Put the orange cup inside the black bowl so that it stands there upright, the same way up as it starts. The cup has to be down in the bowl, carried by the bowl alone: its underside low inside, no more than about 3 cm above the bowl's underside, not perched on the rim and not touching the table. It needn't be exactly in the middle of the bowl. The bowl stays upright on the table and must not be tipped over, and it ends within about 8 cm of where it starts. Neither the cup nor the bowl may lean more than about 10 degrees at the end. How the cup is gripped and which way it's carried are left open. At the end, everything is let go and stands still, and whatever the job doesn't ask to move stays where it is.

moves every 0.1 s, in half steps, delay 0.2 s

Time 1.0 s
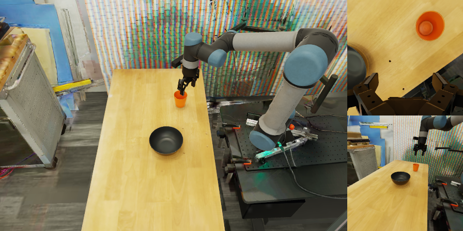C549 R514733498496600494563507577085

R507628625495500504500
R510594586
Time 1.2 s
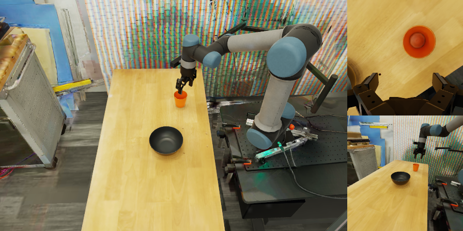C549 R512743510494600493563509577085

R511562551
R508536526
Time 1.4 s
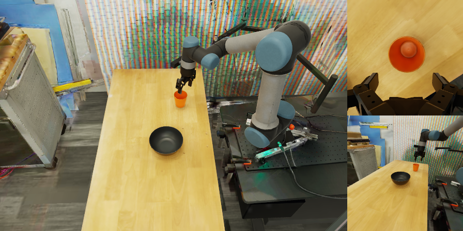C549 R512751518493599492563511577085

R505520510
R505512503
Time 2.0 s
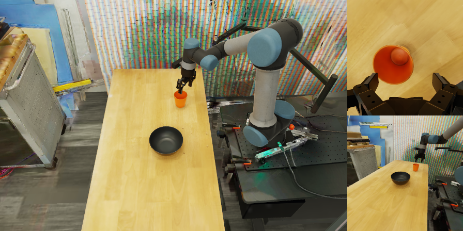C549 R513757524493599491563512577085

hold
hold
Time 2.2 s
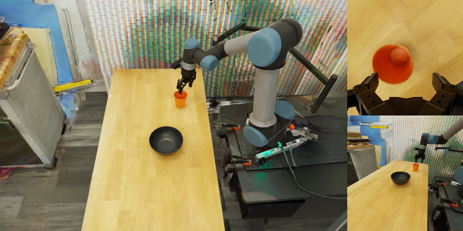C549 R513757524493599491563512577085

hold
R497506505500500500486
R496512510500500500486
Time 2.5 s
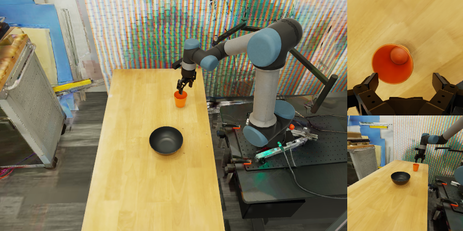C549 R514757523493599491563512577085

R496518514500500500486
R496520518
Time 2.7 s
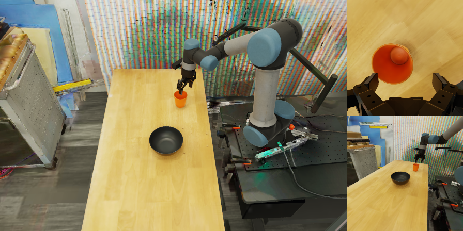C549 R514758523493599491563512577085

R495520520
R494520517502500501486
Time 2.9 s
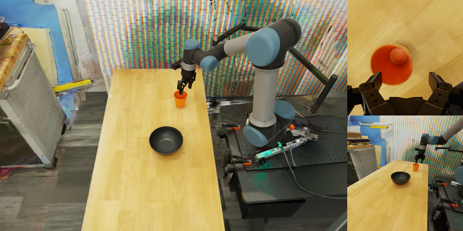C549 R514759524493599490563512577072

R493518515502500501486
R495518511502500501486
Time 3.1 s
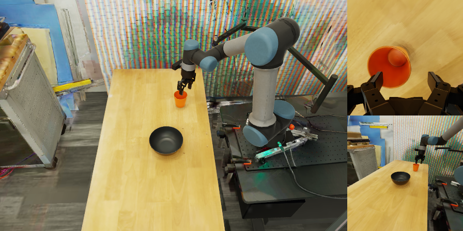C549 R513760525493599490563512577071

R495516509
R496516507
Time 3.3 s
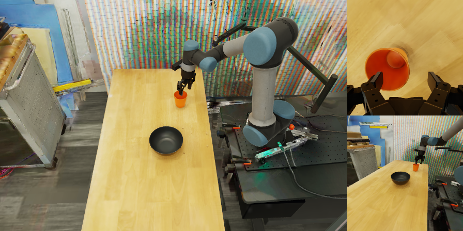C549 R513761526493599490563512577065

R497516505
R497514505
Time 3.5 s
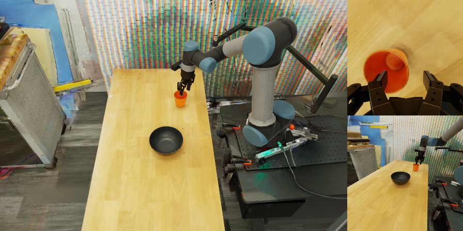C549 R513762526493599491563512577057

R498514503
R498512503
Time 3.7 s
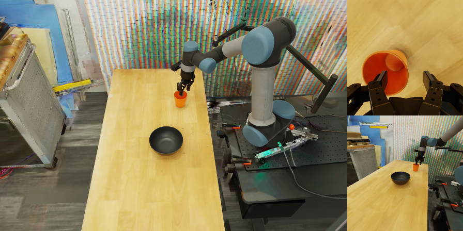C549 R513763526493599491563512577057

R498512503
R498510503
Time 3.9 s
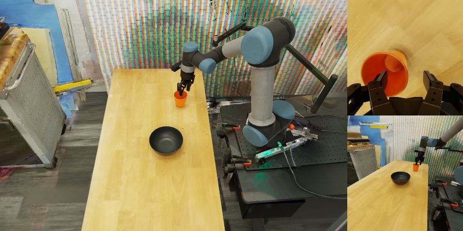C549 R513764526493599491563512577057

R498508503
R499508502500500500486
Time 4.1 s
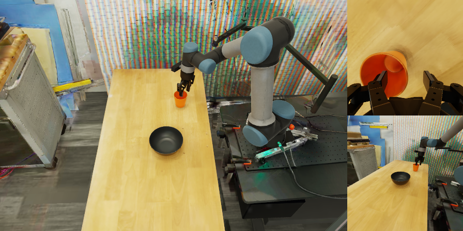C549 R513765526493599491563512577057

R499508502500500500486
R499508502500500500486
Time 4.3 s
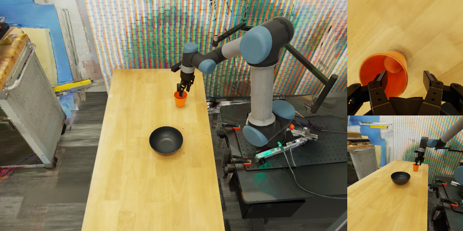C549 R512765527493599491563512577057

R499510502
R499510502
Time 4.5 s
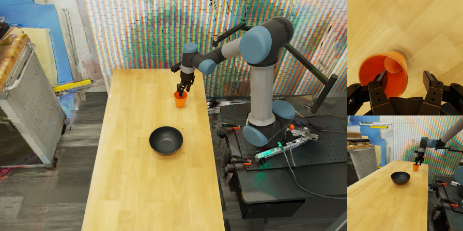C549 R512766527493599491563512577046

R499510502
R499508502
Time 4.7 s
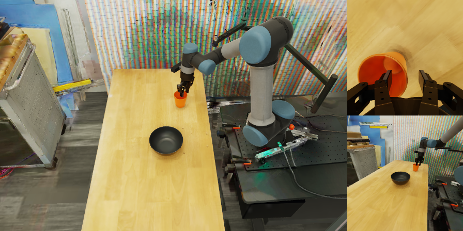C549 R512766527493599491563512577043

R499508502500500500460
R500506500500500500460
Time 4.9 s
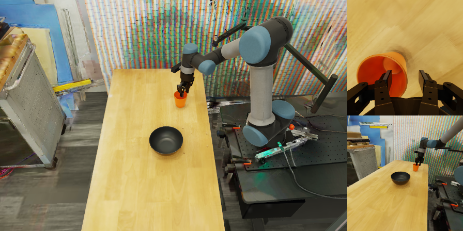C549 R512767527493599491563512577043

R500506500500500500460
R500504500
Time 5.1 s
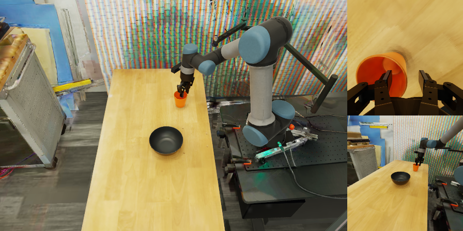C549 R512767527493599490563512577043

R499502502502500501469
R499502502502500501482
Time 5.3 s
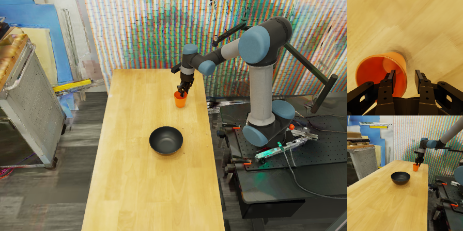C549 R512767527493599490563512577024

R499502502502500501494
R499500502500500500493
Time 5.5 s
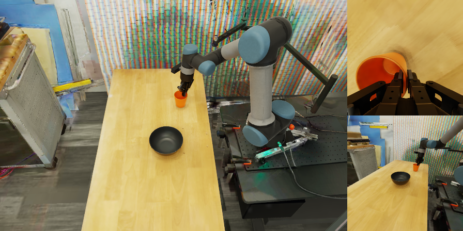C549 R512767527493599490563512577006

R499500502500500500493
hold
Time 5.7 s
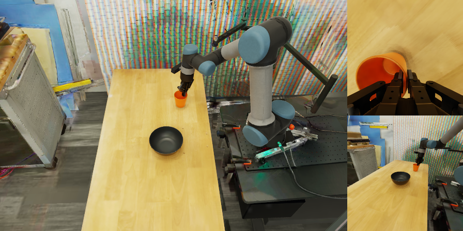C549 R512767527493599491563512577006

R497478493
R497456486
R489422458
R481392432
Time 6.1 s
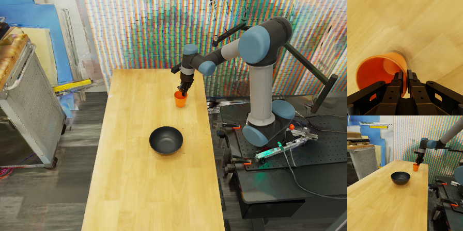C549 R512767526493599491563512577006

R473378403
R467370383
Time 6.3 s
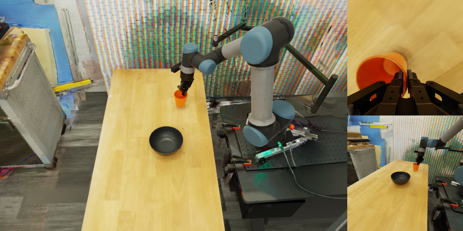C549 R512764525493599490563512577006

R473398403
R475416414
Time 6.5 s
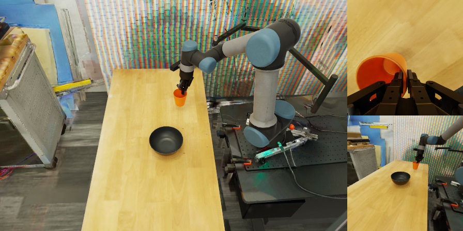C549 R511757519493599490563512577006

R480432426
R483450447
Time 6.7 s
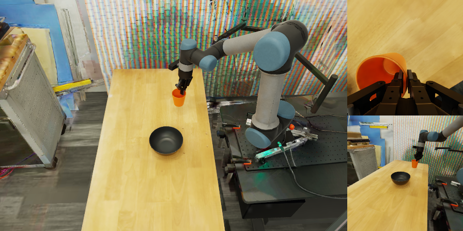C549 R509749511493599490563512577006

R489464465
R491476480
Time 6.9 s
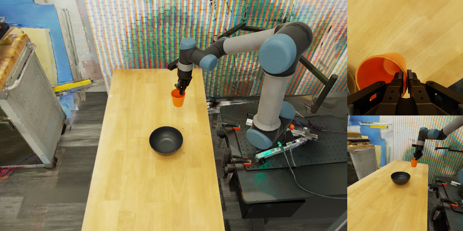C549 R508747508493599490563512577006

R495484490
R494488494
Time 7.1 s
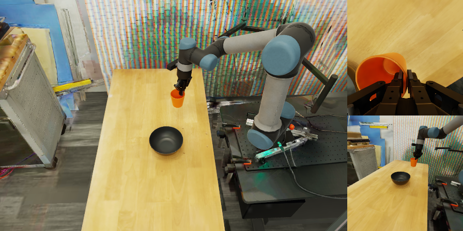C549 R508745506493599490563512577006

R495490497
R496492500
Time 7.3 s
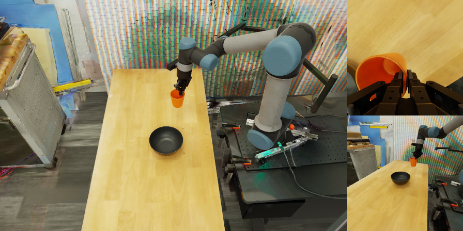C549 R507744505493599490563512577006

R497494501
hold
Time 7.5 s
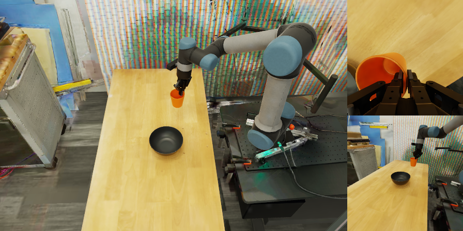C549 R507744505493599490563512577006

hold
hold
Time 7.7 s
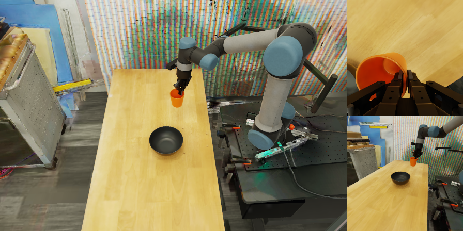C549 R507743505493599491563512577006

hold
hold
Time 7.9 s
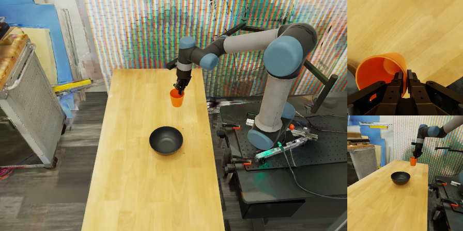C549 R507743505493599491563512577006

R490504478
R463508419
R433512334
R414518247
R429516277
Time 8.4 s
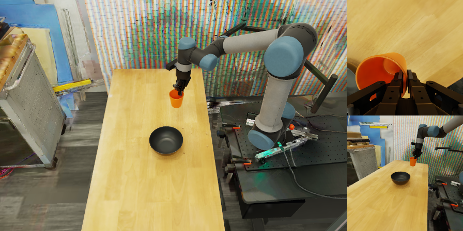C549 R505743502492599491563512577006

R440520239
R459520239
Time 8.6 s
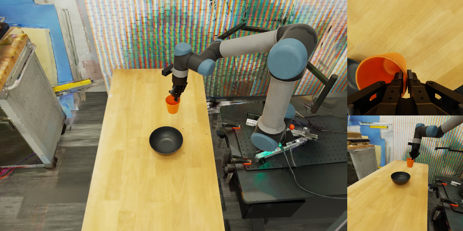C549 R500743489492599491563512577006

R474518296
R486516329
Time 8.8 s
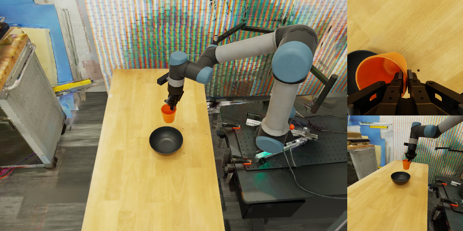C549 R495744470492599491563512577006

R495514391
R501512434
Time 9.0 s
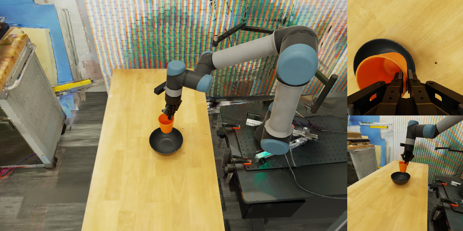C549 R493745460492599491563512577006

R502510466
R503508483
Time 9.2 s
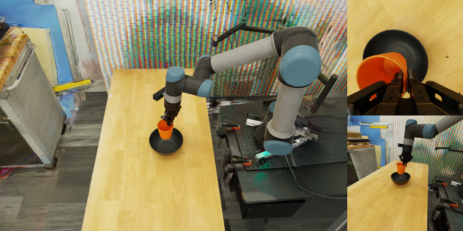C549 R493745451492599491563512577006

R503508492
R502508497
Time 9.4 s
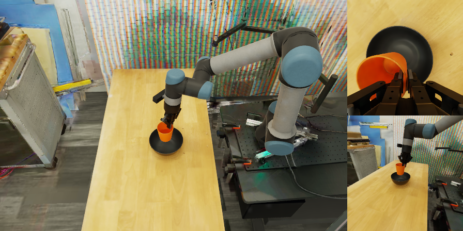C549 R493745449492599491563512577006

R503508499
R503506499
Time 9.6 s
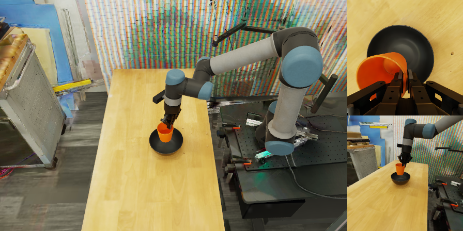C549 R493745449492599491563512577006

R502504501
hold
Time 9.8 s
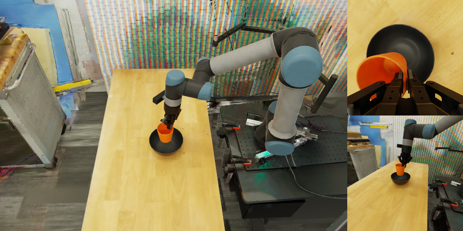C549 R493746449492599491563512577006

hold
hold
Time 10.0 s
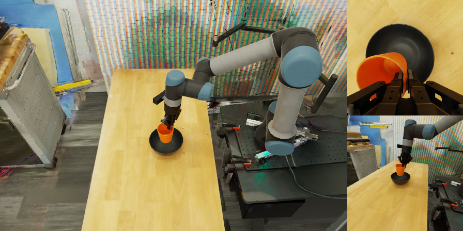C549 R493746449493599491563512577006

hold
R498510503
R499522506
R499532509
R500540512
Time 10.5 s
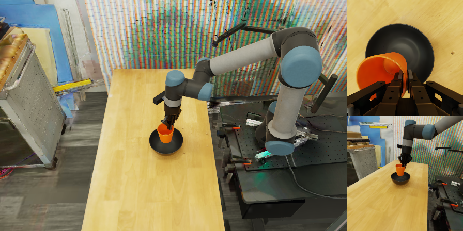C549 R493747449493599491563512577006

R501534510
R500536507
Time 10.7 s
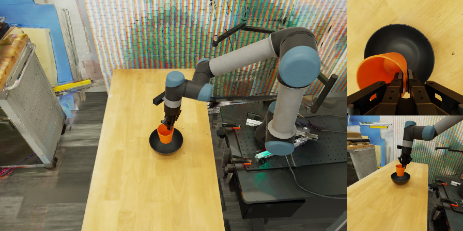C549 R493748449493599491563512577006

R500534507
R500536504
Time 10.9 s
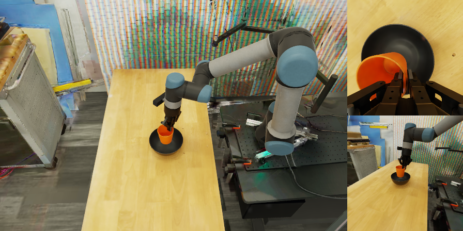C549 R493751450493599491563512577006

R500534504
R500534504
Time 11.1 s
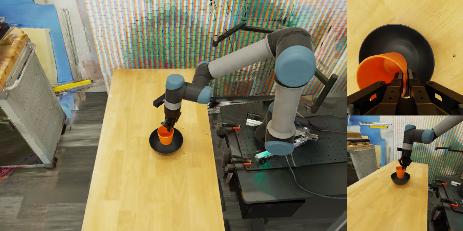C549 R493753450493599491563512577006

R500530504
R500528504
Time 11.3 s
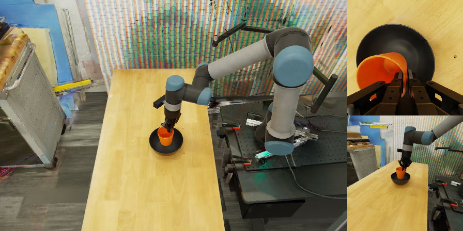C549 R493755450493599491563512577006

R500526504
R500524504
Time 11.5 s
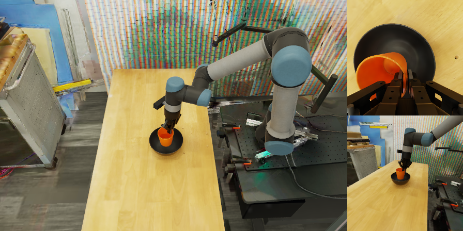C549 R493757450493599491563512577006

R501522503
R501518503
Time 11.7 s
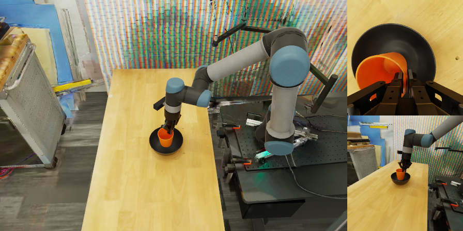C549 R493758450493599491563512577006

R499516502
R499514502
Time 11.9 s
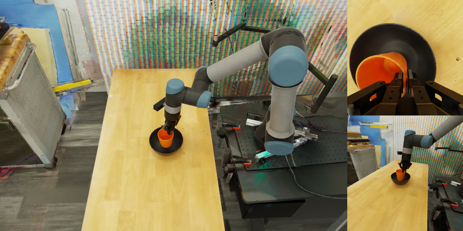C549 R493760451493599491563512577006

R499514502
R499512502
